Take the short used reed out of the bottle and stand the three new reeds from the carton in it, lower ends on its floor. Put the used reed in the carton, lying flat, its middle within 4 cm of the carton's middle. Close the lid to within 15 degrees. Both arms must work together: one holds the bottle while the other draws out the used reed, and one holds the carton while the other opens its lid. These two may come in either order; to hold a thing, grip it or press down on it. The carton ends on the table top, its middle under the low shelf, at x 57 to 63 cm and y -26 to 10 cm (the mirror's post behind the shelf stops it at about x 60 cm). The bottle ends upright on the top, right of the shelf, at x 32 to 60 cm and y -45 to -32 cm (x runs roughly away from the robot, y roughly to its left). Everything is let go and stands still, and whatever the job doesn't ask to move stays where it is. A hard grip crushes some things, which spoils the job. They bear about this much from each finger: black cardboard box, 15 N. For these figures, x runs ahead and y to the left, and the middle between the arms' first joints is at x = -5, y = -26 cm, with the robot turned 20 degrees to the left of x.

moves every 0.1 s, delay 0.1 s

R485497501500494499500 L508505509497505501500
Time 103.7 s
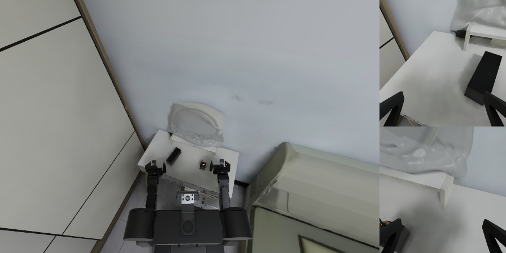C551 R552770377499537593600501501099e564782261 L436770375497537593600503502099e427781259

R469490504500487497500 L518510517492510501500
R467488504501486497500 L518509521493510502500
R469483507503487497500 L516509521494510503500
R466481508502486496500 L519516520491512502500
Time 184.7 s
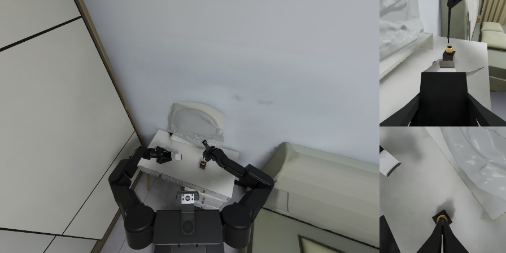C551 R524750383460577550579501562001e610723322 L460767387598522501501500400050e390723327

R503499499
R502499499
R501499498
R500499498
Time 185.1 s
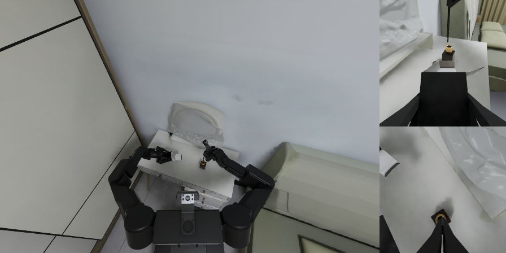C551 R525750383461577550579501561001e610723322 L461767387598522501501500400050e390722327

hold
hold
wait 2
R500502497
R500503495
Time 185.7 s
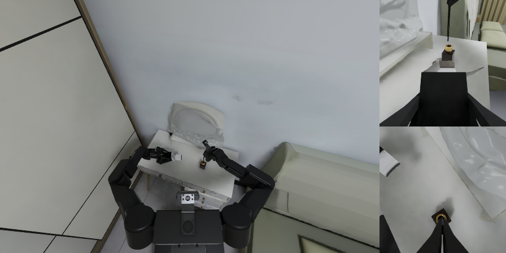C551 R525750383461577550579500562001e611723321 L460768386597522501501499400050e390722327

R500504495
R500505496
R500505498
R500504498
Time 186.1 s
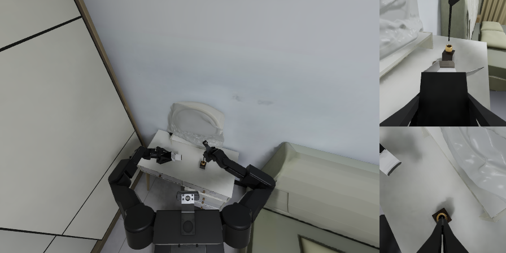C551 R525749382461577550579500562001e611723321 L460767386597522501501500400050e390722327

R501504499
R501504499
R500504499
R500504499
R500504498
R500503499
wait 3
R500505499
R499509499
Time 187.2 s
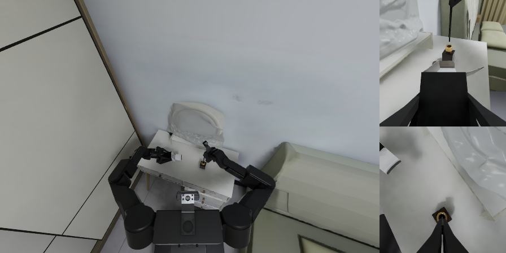C551 R525750382461577550579500562001e611723321 L460767386597522501501500400050e390722327

R500514499
R500515500
R501515501
R502516502
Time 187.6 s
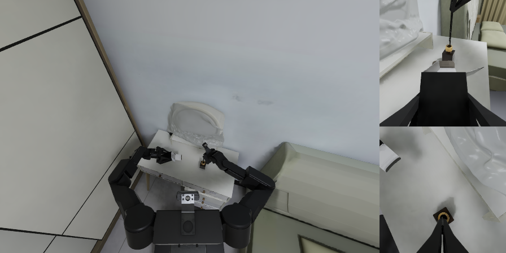C551 R524754381460577550578500562001e611725320 L460767386597522501501500400050e390722327

R502520503
R501523503
R501529502
R501531502
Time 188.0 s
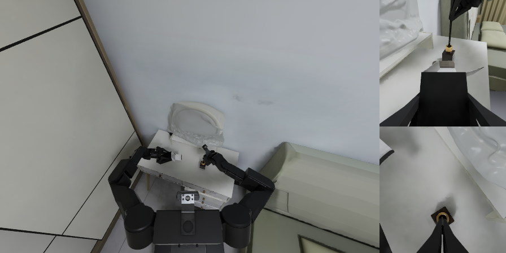C551 R525761381461577551579500562001e611728318 L460767386597522501501500400050e390722327

R500526501
R499519501
R497508502500500501529
R497503502500500501529
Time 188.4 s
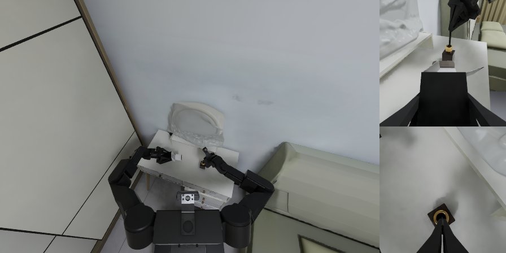C551 R526769381461577550579499561001e611730317 L460767386597522501501500400050e390722327

R497502502499500500520
R497501502
R497500503
R497500503
